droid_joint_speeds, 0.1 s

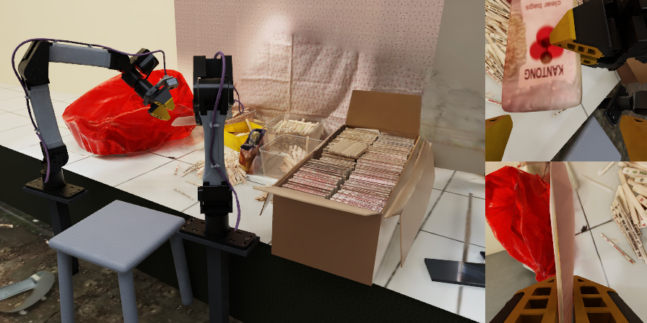R joints 30 87 62 -12 -18 79, 353 -32 206, 49 65 -57, -38 -43 -82, 7. L joints -27 86 74 -43 36 -9, 287 42 237, 15 -74 -65, -56 -61 56, 93. Camera -809 -776 614, 83 41 -38, 45 -90 0

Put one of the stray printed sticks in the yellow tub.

[-0.01, 0.01, 0.01, 0.00, -0.04, -0.02, 1.00, -0.02, -0.13, -0.26, 0.20, 0.17, 0.38, 0.00]
